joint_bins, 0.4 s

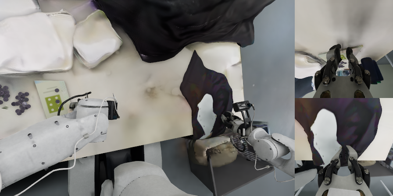R joints -79 10 23 -117 -4 17 4, 214 -433 56, 38 4 -92, 14 -99 1, 8. L joints 44 -44 -6 -107 55 -24 -78, 251 230 27, 1 19 -98, -100 5 0, 15. Camera 309 192 717, -1 -33 -94, 0 -94 33

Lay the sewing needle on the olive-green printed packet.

128 128 128 128 128 128 128 13 122 126 138 134 128 130 135 31
